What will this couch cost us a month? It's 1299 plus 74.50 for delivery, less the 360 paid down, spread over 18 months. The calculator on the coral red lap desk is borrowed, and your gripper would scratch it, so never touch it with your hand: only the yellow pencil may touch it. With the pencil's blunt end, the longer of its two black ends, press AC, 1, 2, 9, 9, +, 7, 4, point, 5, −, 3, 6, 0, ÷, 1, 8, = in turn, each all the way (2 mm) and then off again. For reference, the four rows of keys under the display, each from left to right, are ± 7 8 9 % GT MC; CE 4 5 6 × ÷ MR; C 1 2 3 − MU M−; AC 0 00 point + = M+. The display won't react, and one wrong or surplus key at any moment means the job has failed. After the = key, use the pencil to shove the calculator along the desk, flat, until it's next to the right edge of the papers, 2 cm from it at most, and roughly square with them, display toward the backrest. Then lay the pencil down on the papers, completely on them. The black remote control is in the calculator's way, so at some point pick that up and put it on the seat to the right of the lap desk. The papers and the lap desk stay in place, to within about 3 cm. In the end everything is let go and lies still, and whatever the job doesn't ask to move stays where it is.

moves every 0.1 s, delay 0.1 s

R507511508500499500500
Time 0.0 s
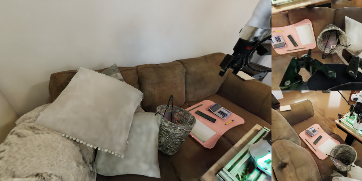C535 R618570385497600507406499467088e688493281

R514521516501497500500
R521531523501496501500
R525537528501495500500
R527538530501495500500
R526538530501495500500
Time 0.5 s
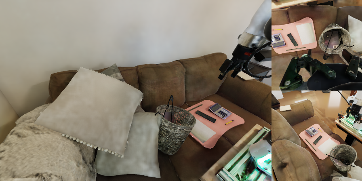C535 R623578390495600507407498464088e687492282

R518526523501496500500
R518526522501495499500
R519527524502495499500
R522531528502495499500
R518525521501496499500
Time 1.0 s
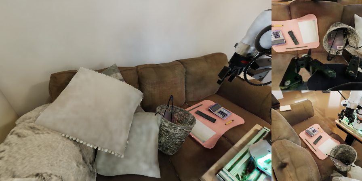C535 R630587397494599508408498460088e684488288

R519527522501496499500
R520529524501495500500
R524533528502494500500
R520527521501496499500
R520529522500496499500
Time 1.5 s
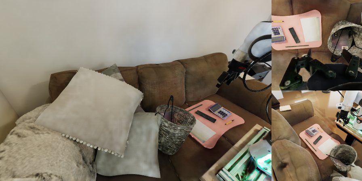C535 R637598405492599510410498456088e679483298

R520530524501495499500
R524533528501494499500
R527536530501494499500
R528538531501495499500
R528539533501495498500
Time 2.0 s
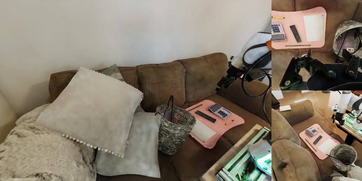C535 R644609412491599511413497451088e675479312

R526539533501494499500
R524539533500494499500
R521539534500494500500
R521539534501495499500
R522539535501495499500
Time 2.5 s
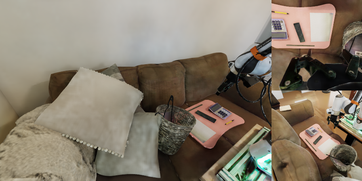C535 R654623421489599512416497446088e670478333

R523540535501495498500
R524541535501494498500
R524542535502494497500
R523543534501495497500
R523544531501495498500
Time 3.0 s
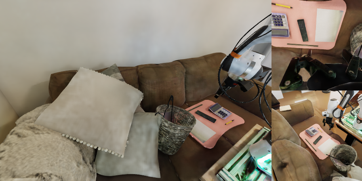C535 R662636431487598513419497441088e658483355

R522545530501496499500
R522545529501496500500
R515533523
R513534522
R511536521501497501500
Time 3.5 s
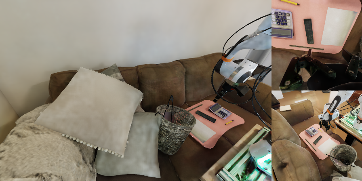C535 R670650439488599512422498437088e655494373

R511540522502497501500
R513545523502497501500
R515549523501497501500
R516551522
R511538518
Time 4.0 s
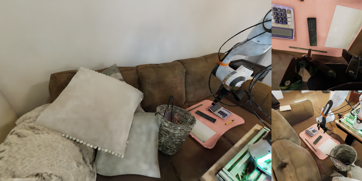C535 R675664445486598512424498434088e657505385

R509539517502499500500
R507539516
R507540517503498500500
R508534514
R508532513
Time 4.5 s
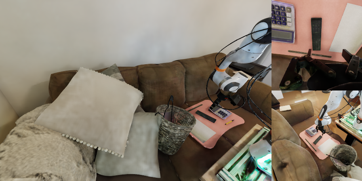C535 R677677448486598512426497433088e660516394

R507528512
R505524511
R504521510
R504518509
R504515508
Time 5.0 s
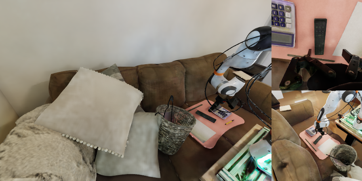C535 R680688451485598512426498433088e663526399

R504513508502499500500
R503511507
R503511507
R503511506
R502508505
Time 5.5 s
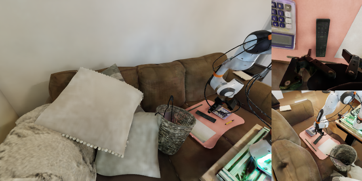C535 R681692452485598512427498432088e664530401

R501506505
R501503504
R501501504
R501501504
R501501504
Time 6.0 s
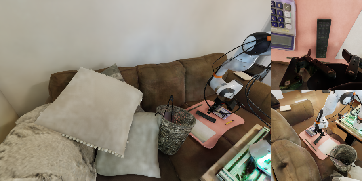C535 R681693452485598513427498432088e664531401

R501501503
R501501502
hold
hold
hold
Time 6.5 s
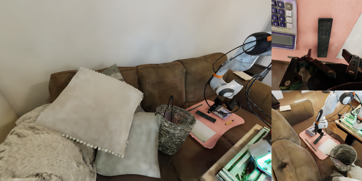C535 R681693453485598514427499432088e665532402

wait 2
R499511500500500500491
R498522501500500500491
R498532501500500500487
R499537502
R501531502
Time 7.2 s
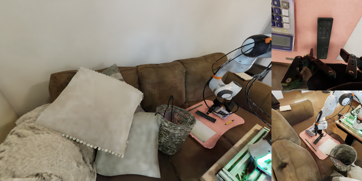C535 R680697453485598514427499432079e665535402

R502526503
R502520504
R501516505
R500510504
R500509503
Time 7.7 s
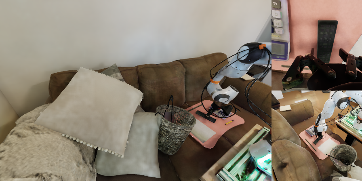C535 R680708453485598514427498432075e666545405

R500508502
R501509502
R501510502
R501510502
R501508502
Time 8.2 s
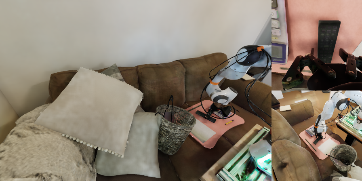C535 R680711453485598514427499432075e667548405

R501505501
R501502501
R500500501500500500460
R500499502500500500460
R500499502500500500460
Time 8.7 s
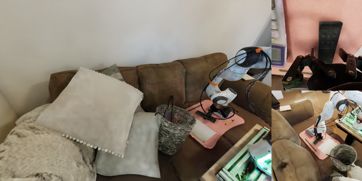C535 R680713453485598514427499432073e667550406

R500499501500500500460
R500499500500500500460
R500499500500500500460
R500499500500500500460
hold
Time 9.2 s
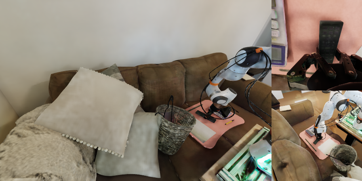C535 R681713454486598514427499432048e667549405

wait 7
R500477500
R500454500499501500490
R506434500499502500490
R513420497499504500490
R524431494498505500490
R532448491497505501490
R537466490496505502490
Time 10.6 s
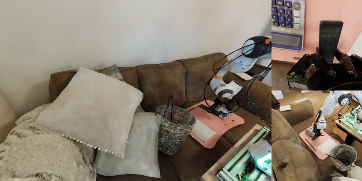C535 R687694458488598517425502434048e668536403

R540484490496505502490
R542494493496506502490
R543498496497506502490
R529499499498504502490
R530500503498504501490
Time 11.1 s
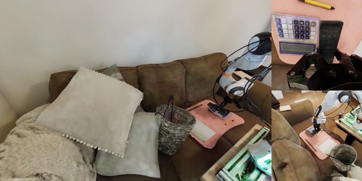C535 R704688456489598516421501439048e672530401

R533502506498504501490
R540504507498505501490
R531505506498504501490
R534507506498504501490
R537507506498504501490
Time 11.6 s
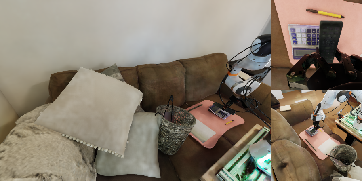C535 R715687458490598516418501442048e677531401

R542507508498505500490
R532506507498504500490
R534506507498504501490
R536506507498504501490
R543505508498505501490
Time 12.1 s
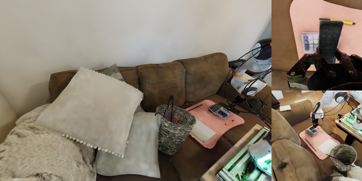C535 R730689459491598517416501446048e683536401

R533505506498504501490
R535505507498504501490
R537506507497504500490
R543506508497504500490
R532505507497503500490
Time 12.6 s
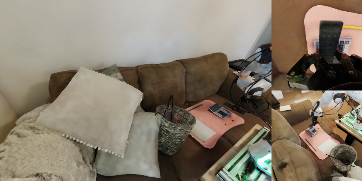C535 R743689461492598517413501450048e688540401

R535506507498504501490
R537506507498504501490
R543506508497505500490
R534505507497503500490
R535508507497503500490
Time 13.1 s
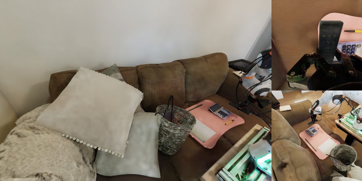C535 R758689463493598517411502455048e695547400

R536512508497504500490
R541514509497504500490
R540524508497504500490
R536534508497503500490
R528537507497502500490
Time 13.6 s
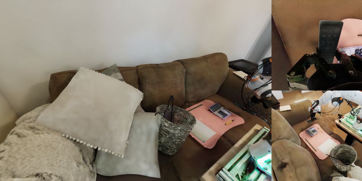C535 R772692464494598518409502459048e701557397

R517541507497501500490
R509540507
R503536507
R501526507
R500521506
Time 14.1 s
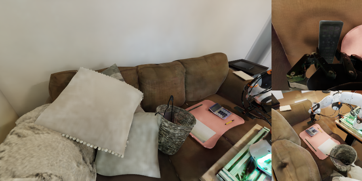C535 R779706464494598517408502461048e707573393

R499516505
R499514504
R499513503
R499513502
R498513502e505520489
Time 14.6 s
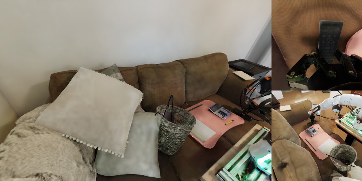C535 R779711465494598518408502461048e708581391

R498513501e505520488
R497512503
R498508503
R498506503
R496504503
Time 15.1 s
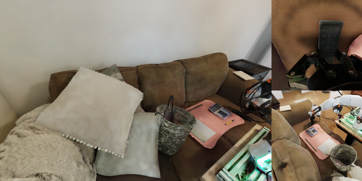C535 R780714465494598517408501461048e710586387

R495503503
R495503503498501500518
R495503502498501500518
R495503502498500500518
R495503501498500501512
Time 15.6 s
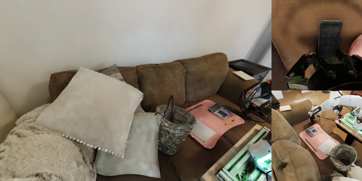C535 R780715466495599516408502461060e710587387

R497502500
R499502499
R502501498
R502500497
R502499498
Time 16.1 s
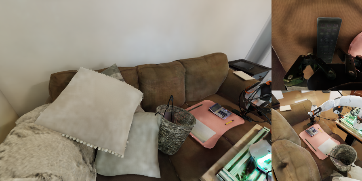C535 R778715466494599515408500461066e710589386

hold
hold
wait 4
R499477500
R499454500
R499433499
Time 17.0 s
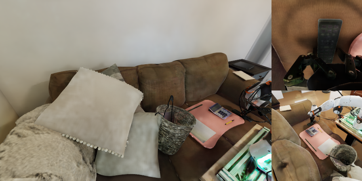C535 R779714466495599515408501462066e710586387

R495419498
R483422490498492500500
R472432482496486500500
R462455475493480499500
R458474470491477498500
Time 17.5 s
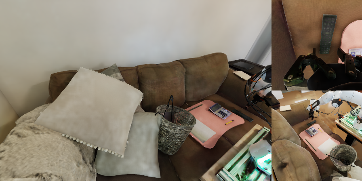C535 R781691469496599514409502458066e708564394

R458488469491475496500e476452508
R461495469491474495500e477461507
R464497472492473494500
R464496475493473494500
R464495477494472493500
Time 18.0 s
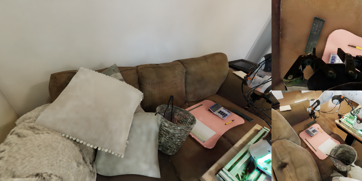C535 R769686461499600501426500432066e699549398

R464493477495472493500
R465492476495472493500
R465491475495472493500
R466491475495472492500
R467490475495472492500
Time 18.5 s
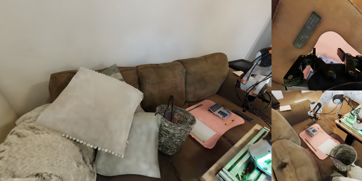C535 R758687456508600495451500413066e690543400

R466490475496472491500
R466490474496472491500
R466490474497472491500
R466490474497472491500
R467490474497472491500
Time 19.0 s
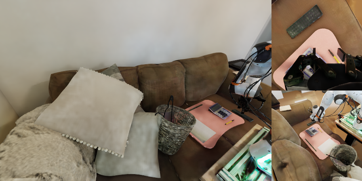C535 R749687451522598496480500402066e681538402

R466490474498472491500
R466491474498472491500
R465492474498472491500
R463495474498472491500
R463497475498473492500
